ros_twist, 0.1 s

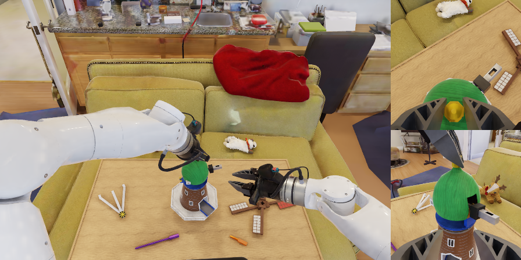R 462 -147 295, 50 80 -34, 85 -53 0, 34. L 541 -23 329, 42 -32 -85, -62 -79 0, 16. Camera -36 18 979, 73 -5 -68, -5 -100 2

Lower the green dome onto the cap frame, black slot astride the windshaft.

right_twist: {linear: {x: 0.000, y: 0.000, z: 0.000}, angular: {x: 0.00, y: 0.00, z: 0.00}}
right_gripper: {position: 0.034}
left_twist: {linear: {x: -0.001, y: -0.003, z: -0.015}, angular: {x: 0.00, y: 0.00, z: 0.00}}
left_gripper: {position: 0.000}
